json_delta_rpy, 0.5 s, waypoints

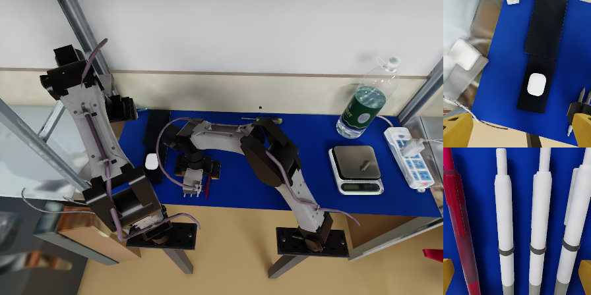R 206 135 20, -1 -1 -100, 6 100 -1, 94. L 241 353 278, 39 10 -91, 26 -97 0, 76. Camera -198 32 828, 54 3 -84, 5 -100 -1

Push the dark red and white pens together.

{"right": {"position": {"x": -0.3, "y": -0.6, "z": -5.1}, "rotation": {"roll": 0.1, "pitch": -0.3, "yaw": 0.0}, "grip": 0.94}, "left": {"position": {"x": 0.2, "y": -0.1, "z": 0.2}, "rotation": {"roll": 0.0, "pitch": -0.1, "yaw": -0.1}, "grip": 0.82}}
